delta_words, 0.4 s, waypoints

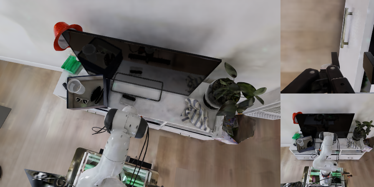R -70 1413 142, 1 100 7, 16 -7 98, 34. Camera 1329, 0 95 31, 100 0 0

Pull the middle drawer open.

R right 10 down 29 away 6 tipaway 2 cw 4 close 1
